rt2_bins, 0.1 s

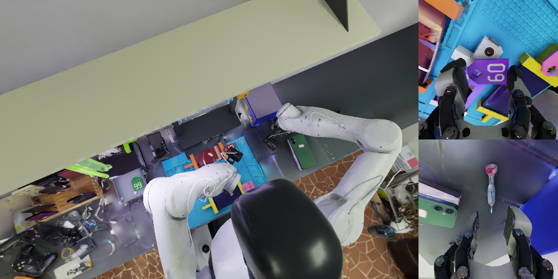R 386 -383 63, 5 -12 -99, 93 36 0, 40. L 294 -47 55, 12 -16 -98, -82 -57 -1, 55. Camera 190 89 1228, 24 -11 -96, -41 -91 0

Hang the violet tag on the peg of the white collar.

0 128 128 128 128 128 128 171 128 126 128 128 128 128 163
